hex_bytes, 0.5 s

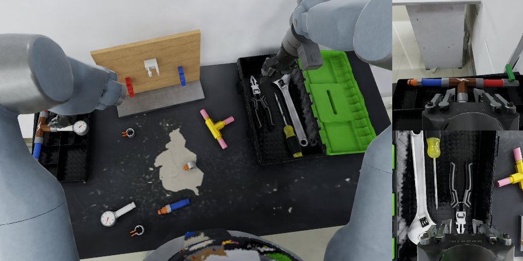R 227 830 468, -16 99 0, -97 -15 -19, 38. L -438 831 335, -71 70 0, 0 0 100, 36. Camera 940, 0 94 34, 100 0 0

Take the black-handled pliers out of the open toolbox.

7F27FFA128078007FFA11800800800800800800A5D
